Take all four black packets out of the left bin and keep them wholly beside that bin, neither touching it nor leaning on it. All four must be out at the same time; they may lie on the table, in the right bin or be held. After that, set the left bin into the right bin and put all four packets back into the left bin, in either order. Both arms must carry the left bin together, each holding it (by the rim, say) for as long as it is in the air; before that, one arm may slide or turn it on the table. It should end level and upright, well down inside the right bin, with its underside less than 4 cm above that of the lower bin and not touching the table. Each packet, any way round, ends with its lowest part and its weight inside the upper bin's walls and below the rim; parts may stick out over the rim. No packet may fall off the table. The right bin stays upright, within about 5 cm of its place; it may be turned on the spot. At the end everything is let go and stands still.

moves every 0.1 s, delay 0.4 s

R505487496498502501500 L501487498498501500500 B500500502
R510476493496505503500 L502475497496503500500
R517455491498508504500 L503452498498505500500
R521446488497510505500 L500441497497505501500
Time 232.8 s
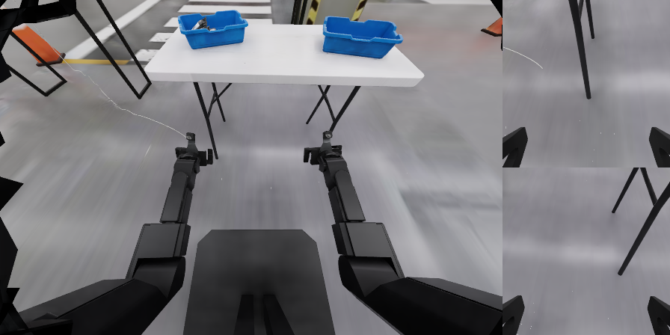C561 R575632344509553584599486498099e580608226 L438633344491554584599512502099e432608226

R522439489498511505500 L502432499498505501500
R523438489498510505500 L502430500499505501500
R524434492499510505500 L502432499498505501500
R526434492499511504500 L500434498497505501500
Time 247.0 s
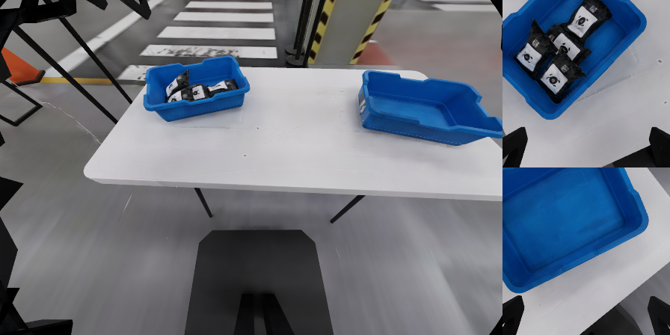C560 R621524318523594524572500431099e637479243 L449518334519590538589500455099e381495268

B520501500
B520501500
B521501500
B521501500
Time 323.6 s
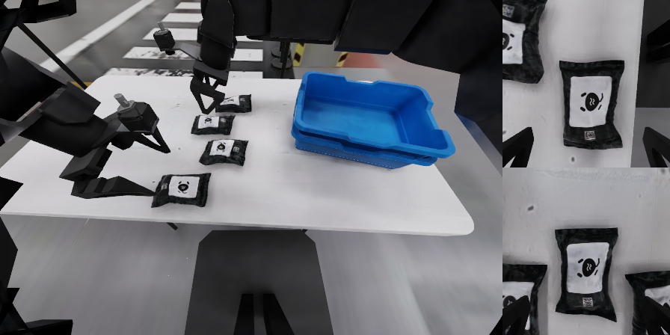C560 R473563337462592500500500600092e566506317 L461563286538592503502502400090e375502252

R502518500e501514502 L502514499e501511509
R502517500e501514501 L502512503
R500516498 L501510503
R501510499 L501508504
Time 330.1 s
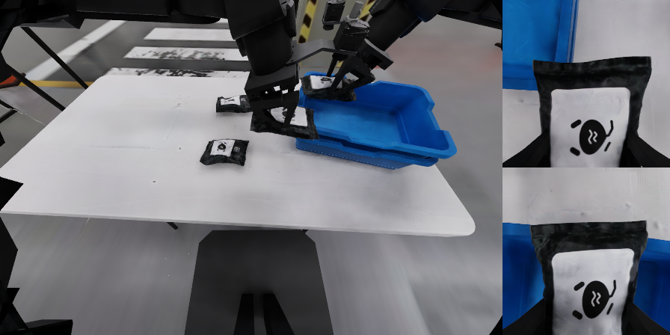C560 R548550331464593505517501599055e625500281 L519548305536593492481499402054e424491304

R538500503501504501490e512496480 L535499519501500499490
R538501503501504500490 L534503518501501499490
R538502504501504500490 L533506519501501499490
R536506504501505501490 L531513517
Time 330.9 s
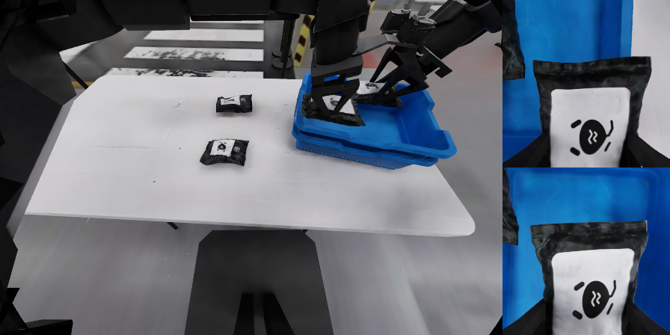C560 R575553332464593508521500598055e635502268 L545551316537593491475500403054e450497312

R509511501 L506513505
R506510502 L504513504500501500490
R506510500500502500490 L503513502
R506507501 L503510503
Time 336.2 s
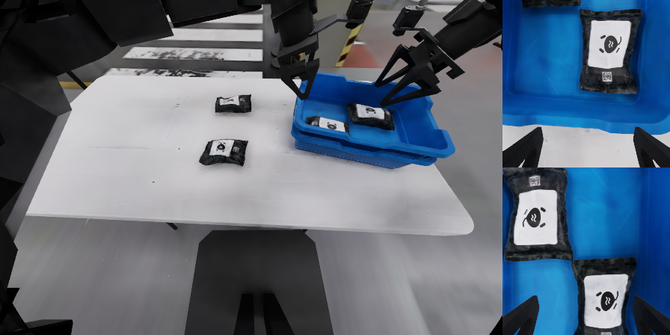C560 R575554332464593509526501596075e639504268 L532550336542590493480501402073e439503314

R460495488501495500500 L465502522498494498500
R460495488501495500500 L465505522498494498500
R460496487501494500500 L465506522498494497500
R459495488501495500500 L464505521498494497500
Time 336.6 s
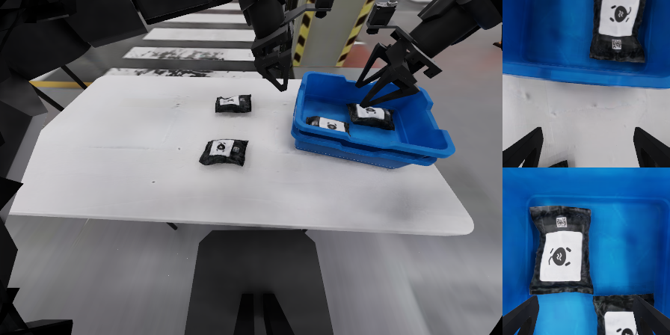C560 R561552329464593508524501597075e636502274 L520548342545589495484502401073e430504311

R460495488501495500500 L464506522498493498500
R460494488501494500500 L464507522498494498500
R461495488501495500500 L465508521498494498500
R461495488501495501500 L464509522498493497500
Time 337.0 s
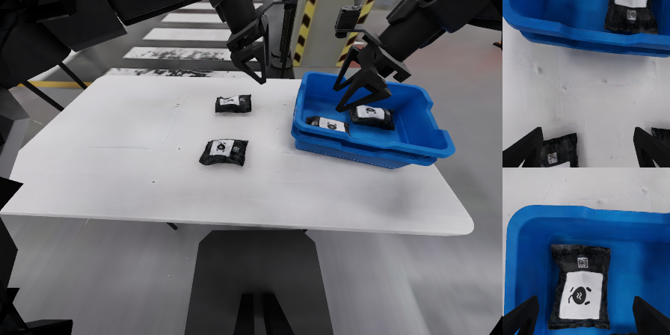C560 R547553325464593507522501598075e630500281 L508549348548588496487502401073e423505309

R461495487501495501500 L464511521498494497500
R461495488501496500500 L463514522499493498500
R461496487501495500500 L467518520499493499500
R461495487501495500500 L470520516498494498500
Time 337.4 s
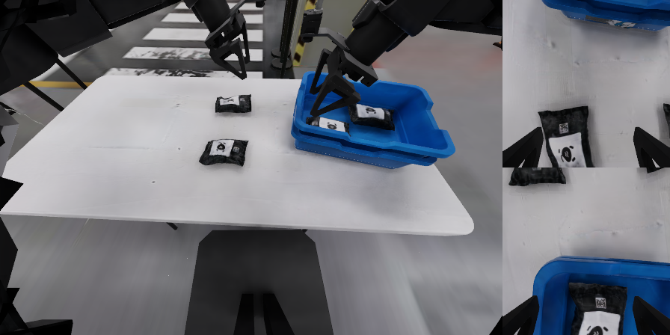C560 R533553322464593506518501598075e622498290 L497550355551586497491502400073e418507307

R462496488500496500500 L478521511498495499500e493519498
R461497488501495501500e469501521 L483521508498495499500
R462499488501495501500e469504521 L490514503498497499500
R462502488500496501500 L491508502
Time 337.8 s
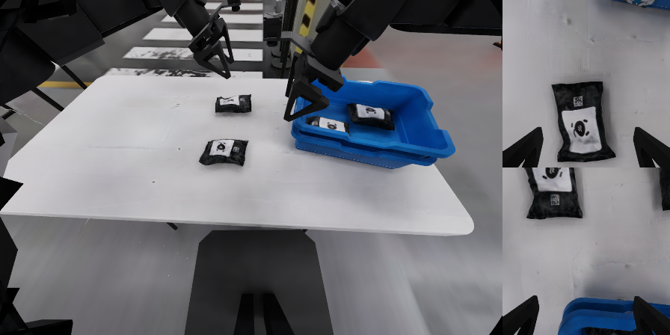C560 R519553318464593505516501599075e611496298 L487554361554584499495502400073e415511306

R464508488500496500500 L493504502
R468507490500496500500 L493503502
R477506493 L493503502
R483507497 L494503502
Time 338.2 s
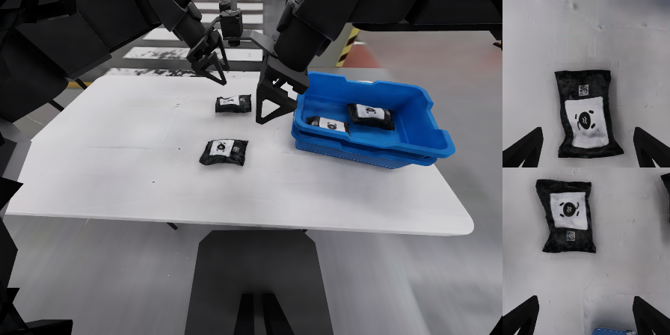C560 R505552315463593504512500599075e600496305 L485558363554584500498501400073e414515306

R485508498 L496503501
R486509496e486510508 L498503499
R488509497500498499500e488510507 L499501499
R492506497
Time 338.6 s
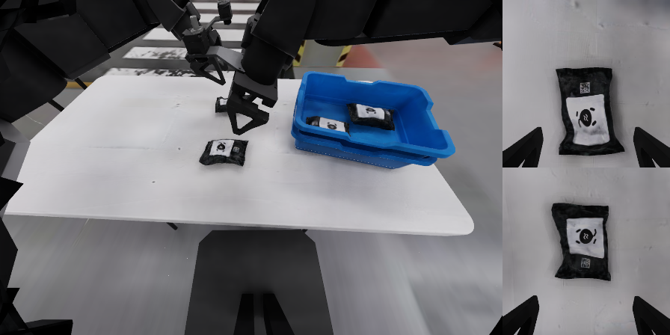C560 R495554312462593503509500600075e590497310 L483558363554584500500501400073e414515305

R493502500
R494504500
R494506499
R494508498
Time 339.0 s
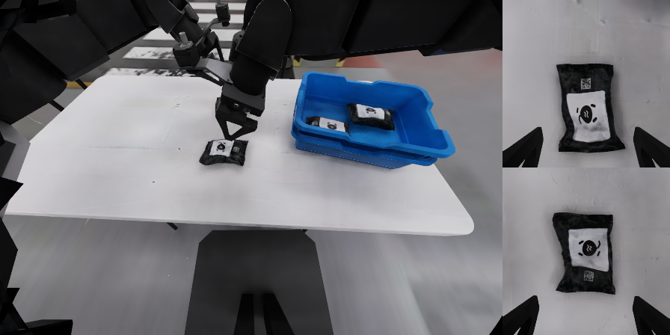C560 R491558311463593503508500600075e586499312 L483559363554584500500500400073e413516305

R495508498
R497506498
R498504499
R498503499
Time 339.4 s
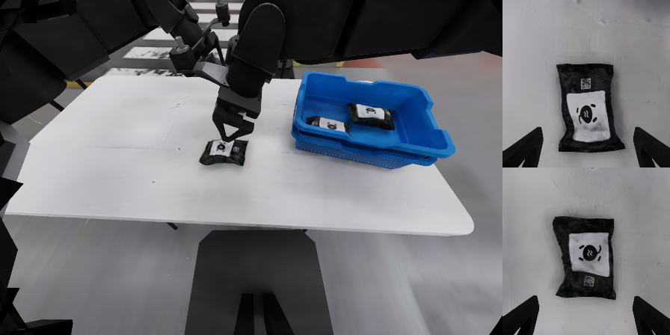C560 R490559311462593503508499600075e585500312 L483559363554584500500500400073e413516305

R498503499
R498503499
R498503499
R499502500
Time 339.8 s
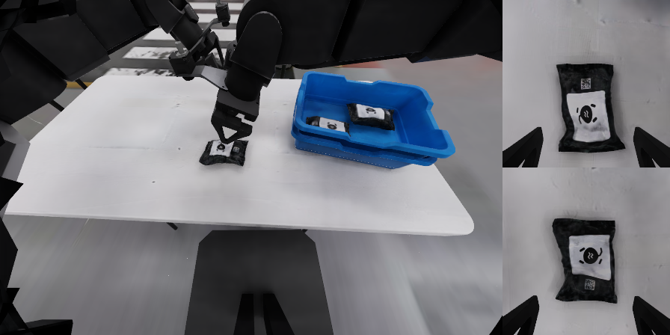C560 R489560311463593503508500600075e584501313 L483559363554584500500500400073e413516305

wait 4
R493502502500499500517 L508502501500499500519
R487506504500498500517 L515505501500498500519
R487517504499498500509 L517517499500498500510
R492525504499499500500 L521527496500498499500
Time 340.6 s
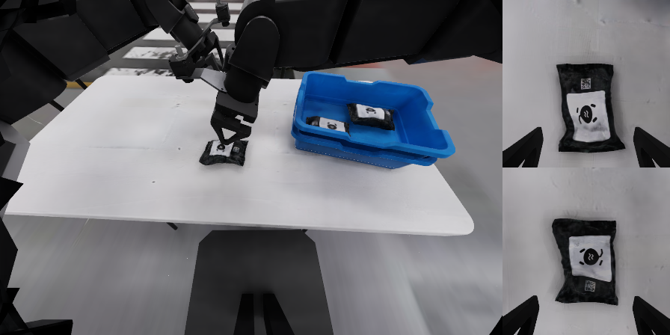C560 R489561311463593503508500600075e583502313 L483559363554584500500500400073e413516305

R498530502 L516533494
R500527500499499499500 L510529493499501500500
R500518499e499516503 L508518496
R500514500e500515502 L508513497
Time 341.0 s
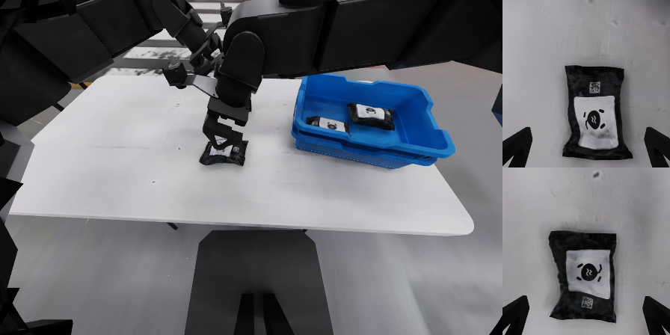C560 R485567312462592502505500600091e579505315 L486565366554584505508501400091e414518305

R499512499 L507513498
R500509500 L506514498
R500508500 L505513498
R500505500 L505507499
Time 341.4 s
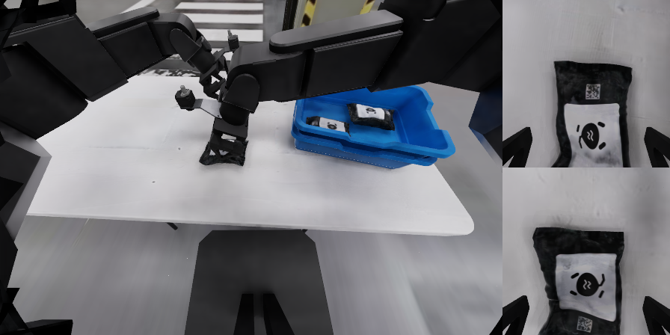C560 R485576312463593501504500600091e578511316 L487574365554584505508501400091e414524306

R500504500 L504506500
R500505501 L504507500
R501507500 L504510500
R501507499 L504510500
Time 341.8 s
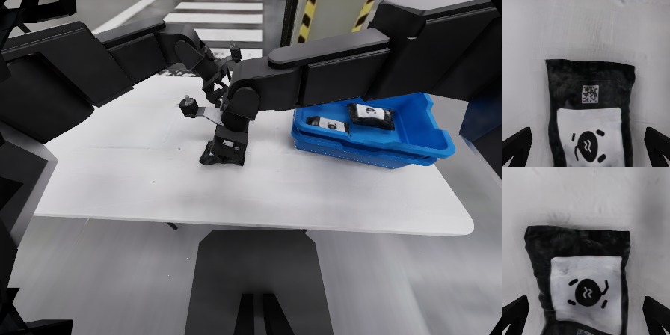C560 R484580312463593501504501600091e578515317 L488578364554584504507501400091e414527306

R500504499 L504507500
L504503500
L503502500
L503502500e502506500
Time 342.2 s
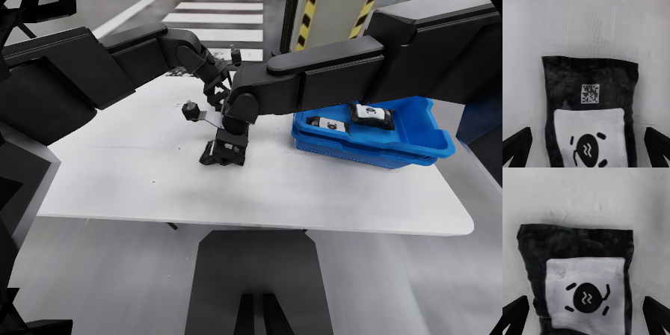C560 R484582312463593501504500600091e577516317 L488580364554584504507501400091e415528306

L503502500
L504502500
L503501500
hold
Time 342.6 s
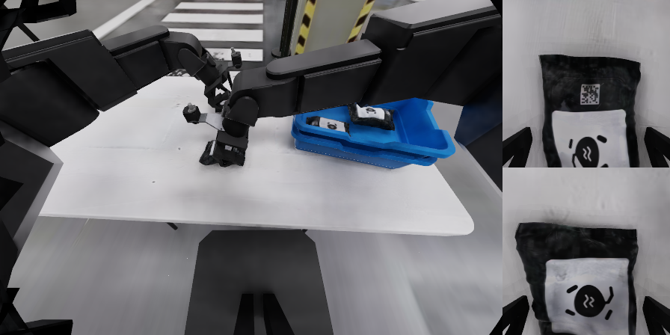C560 R484583312463593501504501600091e577517317 L488581364554584505507501400091e415529306

hold
hold
R500499500500500500460 L500499500500500500460
R500499500500500500460 L500499500500500500460
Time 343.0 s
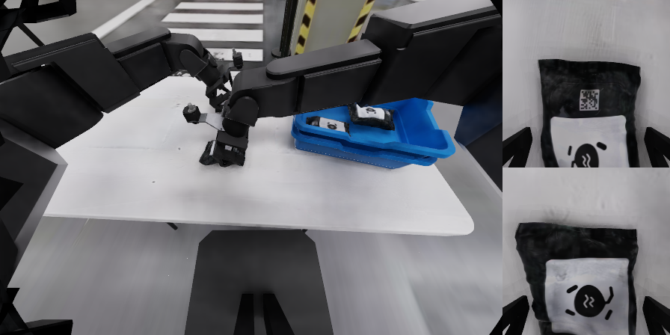C560 R484583312463593501504501600091e577517317 L489581364554584504507501400091e415530306

R500499500500500500460 L500499500500500500460
R500499501500500500460 L500499500500500500460
R500499501500500500460 L501499500500500500460
R500499500500500500460 L501499500500500500460
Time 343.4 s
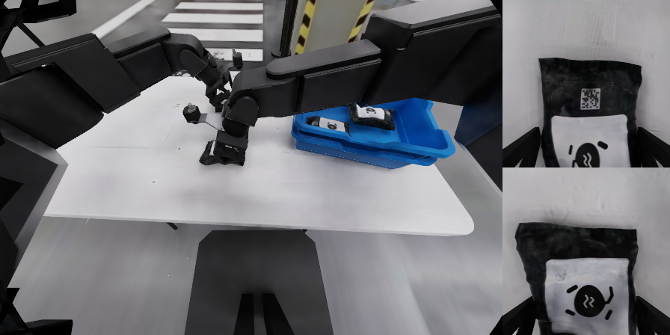C560 R484583312463593501504501600063e577517317 L489581364554584504507501400058e415530306

L501499500500500500460
R500485500 L500487500
R501471500 L500476500
R505452501501501501490 L503461499501502499490
